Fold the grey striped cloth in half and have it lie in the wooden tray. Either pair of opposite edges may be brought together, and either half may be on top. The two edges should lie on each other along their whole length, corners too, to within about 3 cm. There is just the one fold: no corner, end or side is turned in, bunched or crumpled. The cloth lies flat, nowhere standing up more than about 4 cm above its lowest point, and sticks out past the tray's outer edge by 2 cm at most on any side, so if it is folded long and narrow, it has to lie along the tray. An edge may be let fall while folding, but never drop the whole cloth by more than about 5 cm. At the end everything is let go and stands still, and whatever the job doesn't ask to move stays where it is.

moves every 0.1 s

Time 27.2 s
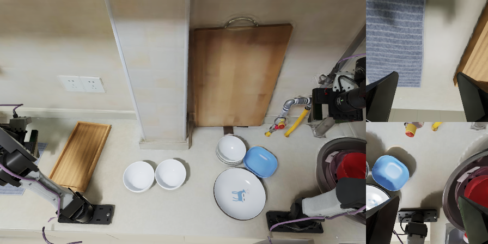C555 R622643356503588547600499496087 L337697343498597525600501503087

L490517496504509499500
L499508503504507498500
L505505505503505497500
L508505504502504496500
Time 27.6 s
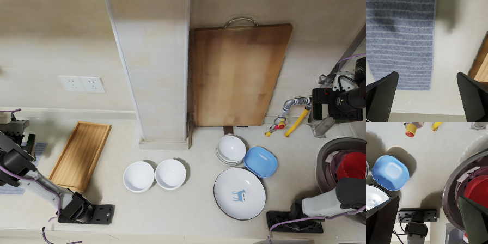C555 R622643356503588547600499496087 L334699343496596527600504498087

L509505503502503495500
L509505502501502495500
L508505501501502495500
L507505500500501496500
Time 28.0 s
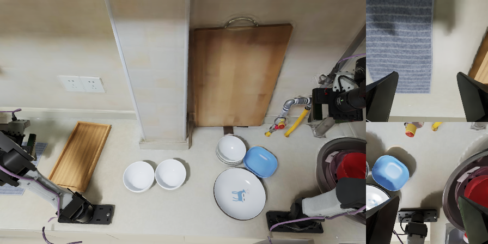C555 R622643356503588547600499496087 L335700344499596529600502496087

L505503499
L504501498
L502500498
L502500498
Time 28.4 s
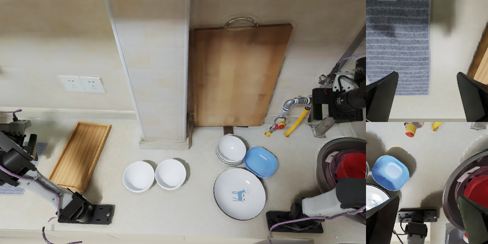C555 R622643356503588547600499496087 L335700344500596529600501496087

L502500498
L502500498
L502500498
hold
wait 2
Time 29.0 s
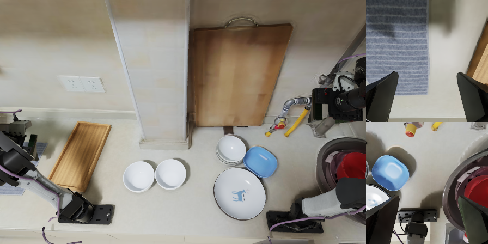C555 R622643356503588547600499496087 L336701344501596529600500496087

hold
hold
L499512497500500500460
L499522495500500500460
L497527496500500501462
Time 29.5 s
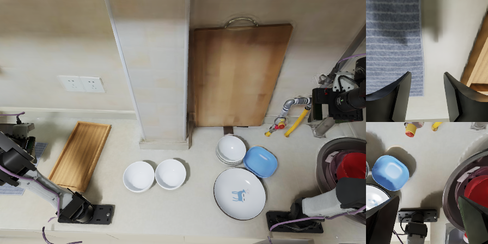C555 R622643356503588547600499496087 L339705342505596526600496496045

L491521500502500503486
L486517503503500505492
L485514504503500506500
L487514504503500505500
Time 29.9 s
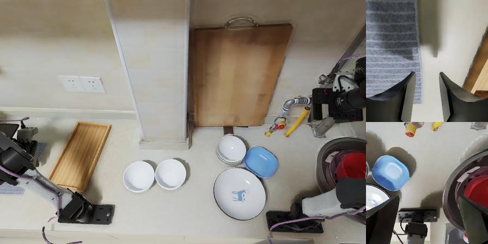C555 R622643356503588547600499496087 L339710341504596526600497496035

L488513504503500504500
L488511504503500504500
L488510504503500504500
L488509504502500504500
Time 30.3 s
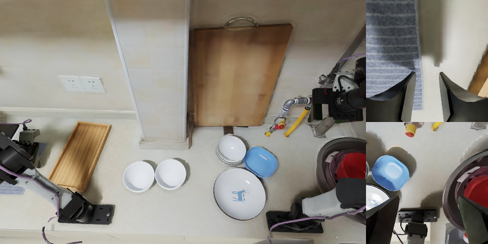C555 R622643356503588547600499496087 L338714341504596527600497495035

L489510504502500503500
L490508503502500503500
L491506503502500503500
L491503502502500503500
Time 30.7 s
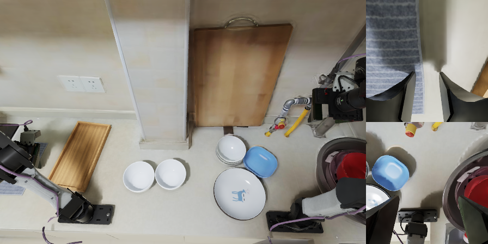C555 R622643356503588547600499496087 L338715341504596527600497495035

L491503502502500503500
L492503502502500503500
L492503502502499503500
L492503502502499503500
L492502502502500503466
L493502502501500503466
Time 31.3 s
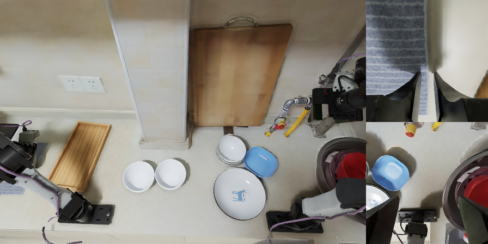C555 R622643356503588547600499496087 L336716342501596529600500496014

L498502502500500501482
L502502500499500499492
L502502500499500499492
L502502500499500499492
L502502500
L501501499
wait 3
L503489503
L505477506499501500492
L508459511
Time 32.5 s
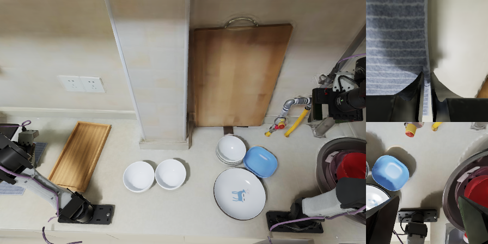C555 R622643356503588547600499496087 L336715342501596529600500495009

L511441517500502500492
L521433525500502499492
L532432527500502498492
L542442525500501497492
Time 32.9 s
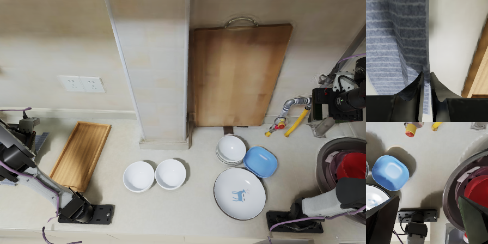C555 R622643356503588547600499496087 L340703352504596528599499490009

L546452521499501496492
L541460517499499496492
L541463514500498496492
L542463514501498497492
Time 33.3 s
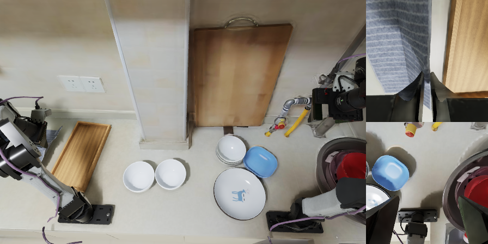C555 R622643356503588547600499496087 L352699359510596525599493486009

L541464512502498497492
L545465507502498497492
L547468500503497496492
L548472496503496495492
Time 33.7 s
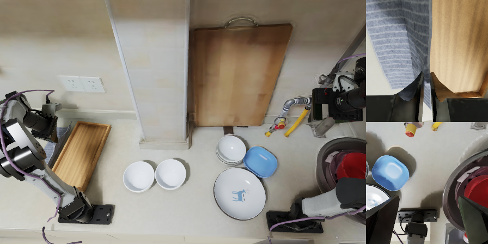C555 R622643356503588547600499496087 L364695362513596525598491485009

L552477491502496494492
L553480491501496493492
L551481491502497493492
L551482492502497492492
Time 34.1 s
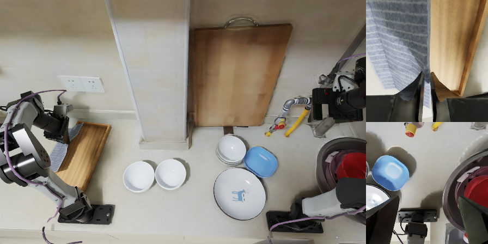C555 R622643356503588547600499496087 L378695360518596522598485485009

L549483492503496492492
L547485493503496492492
L535484496504496494492
L529484499505496495492
